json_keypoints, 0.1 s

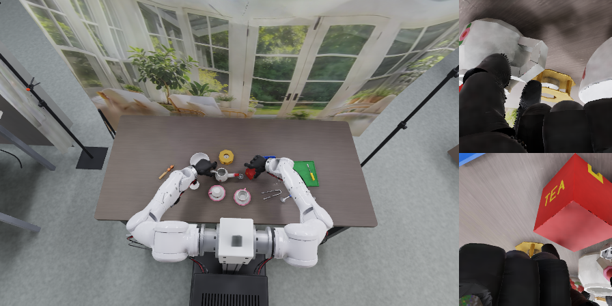R 498 -116 60, -25 34 -91, -80 -60 -1, 68, tips -14 -100 203, -5 -189 200, -3 -123 118, 10 -123 107, 24 -121 99. L 479 118 59, -10 -69 -72, 99 -15 0, 26, tips -21 122 197, -20 157 194, -28 122 116, -12 121 111, 6 120 103. Camera -155 36 1408, 49 -1 -87, 2 -100 2
{"right": {"points": [527.7, -156.9, 168.8, 533.5, -89.7, 60.2, 463.0, -142.4, 59.5], "thumb": [-13.9, -99.6, 202.6], "index": [-4.7, -188.8, 199.8], "middle": [-2.6, -123.0, 118.5], "ring": [10.0, -123.4, 107.4], "little": [23.6, -120.5, 99.2]}, "left": {"points": [490.9, 200.7, 145.1, 501.1, 114.9, 58.8, 455.9, 121.5, 58.9], "thumb": [-21.3, 121.8, 196.6], "index": [-20.1, 157.3, 194.5], "middle": [-27.5, 122.4, 116.4], "ring": [-11.9, 120.6, 111.3], "little": [6.1, 119.6, 103.4]}}

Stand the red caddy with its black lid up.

{"right": {"points": [527.0, -156.5, 159.6, 533.1, -88.7, 51.0, 461.3, -142.4, 50.5]}, "left": {"points": [490.7, 200.6, 144.9, 502.3, 114.6, 58.6, 454.4, 121.7, 58.7], "thumb": [-20.4, 122.5, 196.4], "index": [-19.7, 156.6, 194.1]}}
